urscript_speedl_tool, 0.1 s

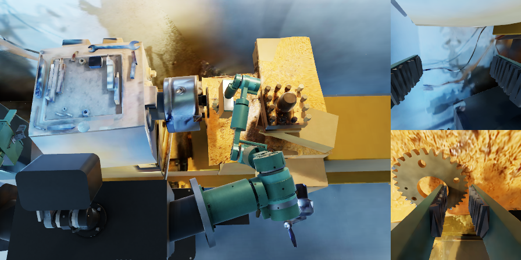R 131 1291 555, -13 99 2, 0 2 -100, 24. L -690 1085 416, -1 38 93, -1 93 -38, 80. Camera 1308, 1 94 33, 100 -1 0

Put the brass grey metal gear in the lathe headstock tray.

speedl(in_tool([-0.046, -0.065, -0.265, -0.11, -0.06, -0.02]), a=5) # right
rq_move(217) # right
speedl(in_tool([0.000, 0.000, 0.000, 0.00, 0.00, 0.00]), a=5) # left
rq_move(0) # left
